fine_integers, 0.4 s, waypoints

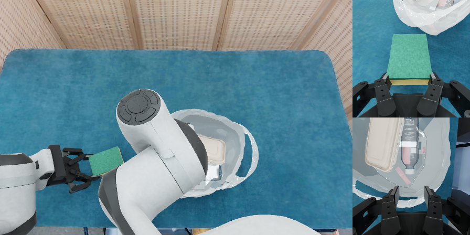R 355 33 191, -4 -7 -100, -100 -8 5, 42. L 348 261 71, 29 -64 -71, -89 -45 3, 57. Camera 217 -9 848, 38 2 -92, 7 -100 1
35471,3296,19067,22496,-20725,267,4218,34793,26107,7051,21959,-13390,8677,5742

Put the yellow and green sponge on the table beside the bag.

35498,3599,18747,22428,-20706,286,4201,35169,26359,5448,21404,-13736,9312,1763
